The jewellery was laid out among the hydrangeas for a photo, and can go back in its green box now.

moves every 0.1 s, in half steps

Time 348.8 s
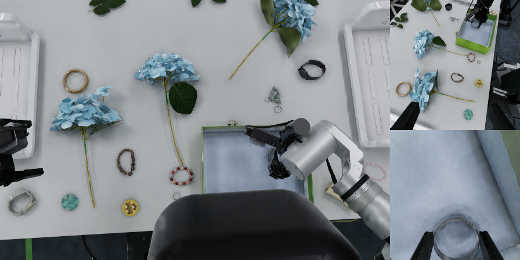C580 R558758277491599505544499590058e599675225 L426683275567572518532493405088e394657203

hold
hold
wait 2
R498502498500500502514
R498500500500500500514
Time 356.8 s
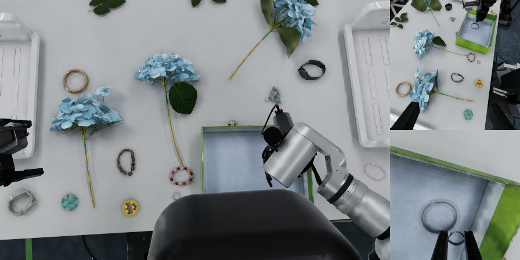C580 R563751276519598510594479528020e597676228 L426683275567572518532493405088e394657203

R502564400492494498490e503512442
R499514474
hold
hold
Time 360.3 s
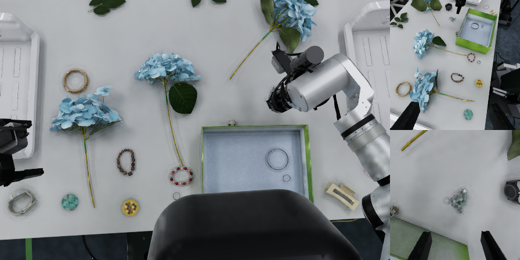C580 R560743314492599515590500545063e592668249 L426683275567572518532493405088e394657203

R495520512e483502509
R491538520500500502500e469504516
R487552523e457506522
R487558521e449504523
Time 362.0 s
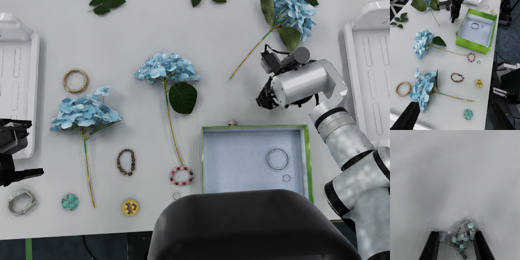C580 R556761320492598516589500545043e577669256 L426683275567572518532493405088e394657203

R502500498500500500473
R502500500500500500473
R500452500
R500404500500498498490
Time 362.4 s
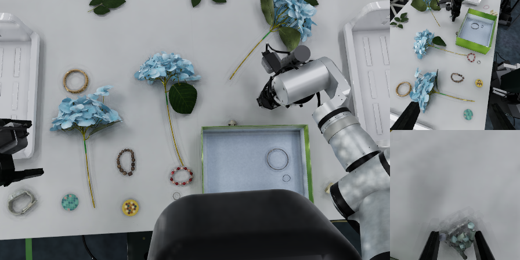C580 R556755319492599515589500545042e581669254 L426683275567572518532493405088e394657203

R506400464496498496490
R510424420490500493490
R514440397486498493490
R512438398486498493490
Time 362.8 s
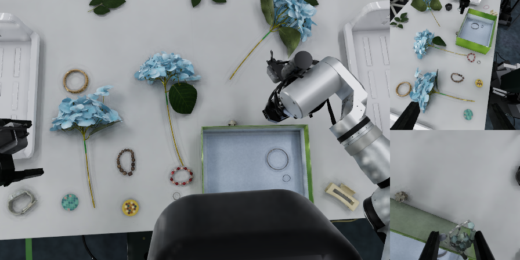C580 R558739303497600507589500545042e594668247 L426683275567572518532493405088e394657203

R512436400486500493490
R510436400488498493490
R507462442494498498490
R503488484e516488499
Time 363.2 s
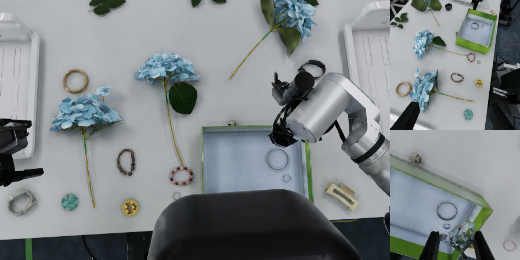C580 R559730288500600500589500546042e601666242 L426683275567572518532493405088e394657203

Re508490506
hold
hold
hold
R498534494e494510492
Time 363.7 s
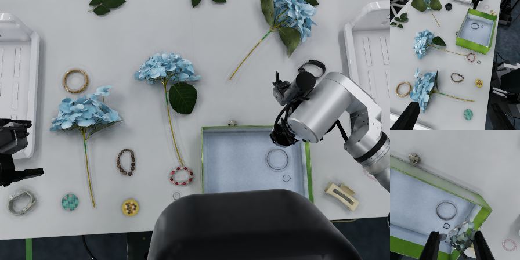C580 R560731289500600501589500546042e602666241 L426683275567572518532493405088e394657203

R499608476500504502490e482534469
R505668446e473550446
R508646434494500498490e475542453
R504570458e487520475
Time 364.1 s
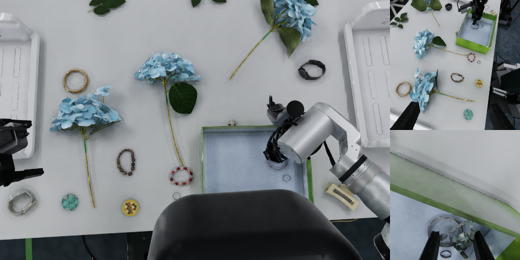C580 R560756281500600500589500545042e598673234 L426683275567572518532493405088e394657203

R499516488
hold
hold
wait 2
R500500500500500500516
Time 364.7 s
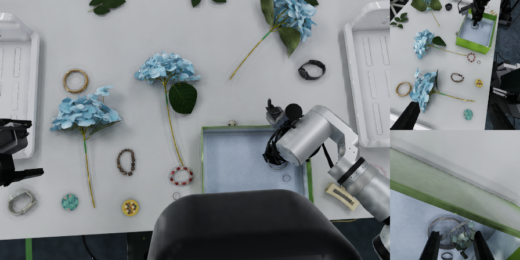C580 R560757280500600500589500545042e598673234 L426683275567572518532493405088e394657203

R500500500500500500516
R500500500500500500513
hold
hold
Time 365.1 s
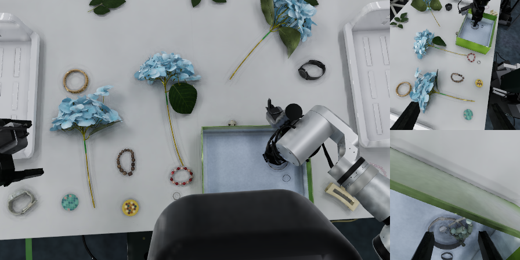C580 R560757280500600500589500545056e599673234 L426683275567572518532493405088e394657203

hold
R500452500
R500402500
R533400482502484500493
R569424456502470500493
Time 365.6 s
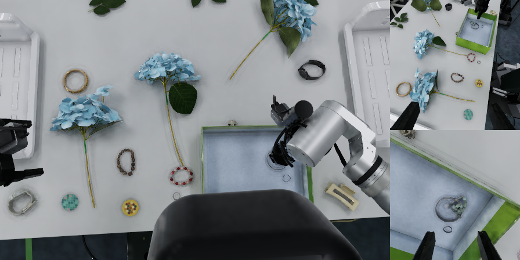C580 R563741277499600500586501552052e606667232 L426683275567572518532493405088e394657203

R590438433500468498495
R588436435500466498500
R554462461500480498500
R523486487
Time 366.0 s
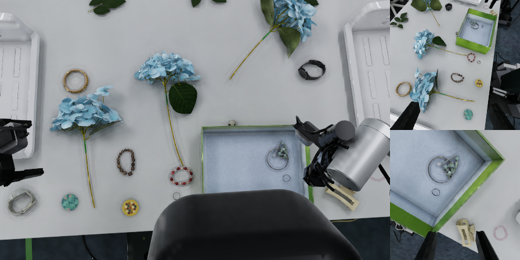C580 R576732268500600500575500566050e620655224 L426683275567572518532493405088e394657203

hold
hold
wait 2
R506506494e502498492
R525522479498500502500e512492473
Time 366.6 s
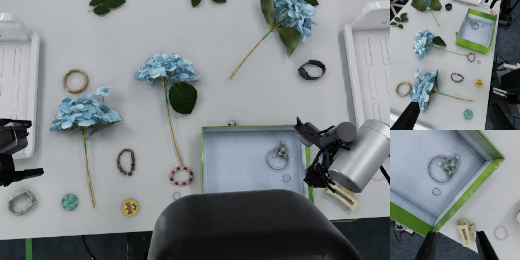C580 R577732267499600500575500566050e621654222 L426683275567572518532493405088e394657203

R552540457498500504500e521480449
R582552436e528468429
R600554421e526458423
R607548416498498496500e524450427
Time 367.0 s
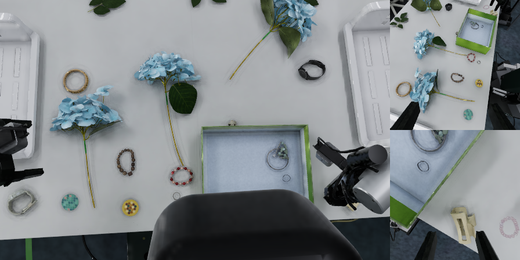C580 R592742255497600501574502567050e625648210 L426683275567572518532493405088e394657203

R601536417498496494500e520450437
R584522429498496494500e513456453
R555512453e508470470
R527504477e503486488
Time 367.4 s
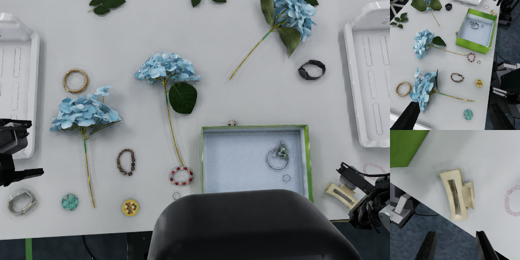C580 R605746244499600500573500569050e628641201 L426683275567572518532493405088e394657203

R508502494
hold
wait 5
R502518504e494518502
R501558512e478556503
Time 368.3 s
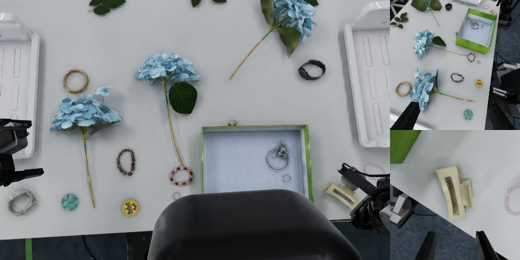C580 R607749244500600500572500569050e627643201 L426683275567572518532493405088e394657203

R493592516e463584510
R481580513e465572512
R484538507e481536509
R494510502
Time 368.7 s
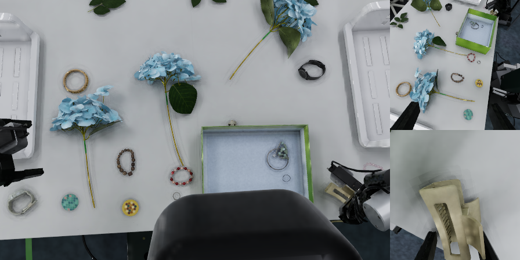C580 R605761246500600500573500569050e622654202 L426683275567572518532493405088e394657203

R500502500
hold
hold
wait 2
R500500498500498500460
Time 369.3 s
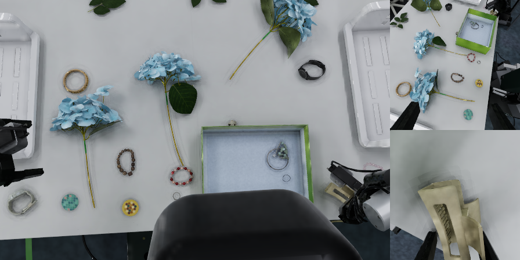C580 R605761246500600500573500569050e621654202 L426683275567572518532493405088e394657203

R500500498500498500460
R500498500500500500472
R500498500500500500476
R500498500500500500477
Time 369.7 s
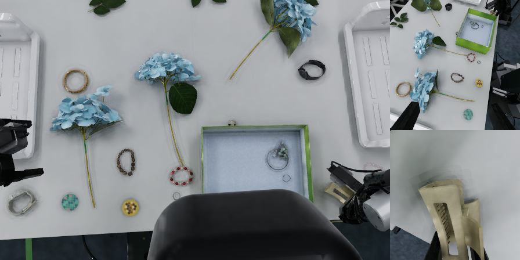C580 R605761246500600500572500569032e622653202 L426683275567572518532493405088e394657203

R500498500500500500476
R500450500
R500402500500498498490
R477388513500480498490
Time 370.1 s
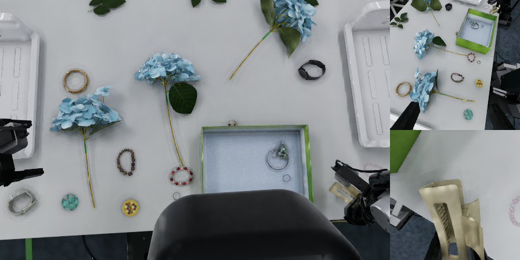C580 R604749246500600499571500571032e625646202 L426683275567572518532493405088e394657203

R451396515500464500490
R461440514502476500490
R490480505502492500490
hold
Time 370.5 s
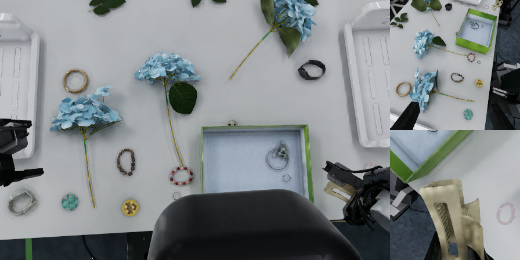C580 R598739248500600500561500579032e628640205 L426683275567572518532493405088e394657203

hold
hold
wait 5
R488502503e496514504
R455508510498498500490e483546511
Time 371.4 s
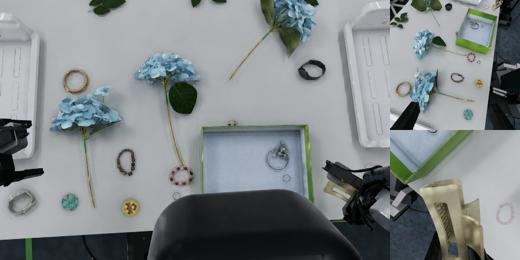C580 R598739248501600500561500579032e628640205 L426683275567572518532493405088e394657203

R409510521496494502490e467582524
R372506535500488504490e450602539
R361494544504486504490e439600551
R376486541504486504490e441582551
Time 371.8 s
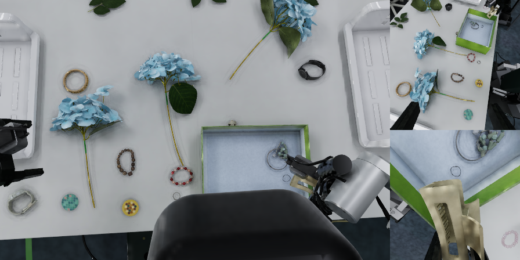C580 R576739254501600499555500583032e619659212 L426683275567572518532493405088e394657203

R412486531504488504490e456552540
R459492514502494502490e479522519
R488498503
hold
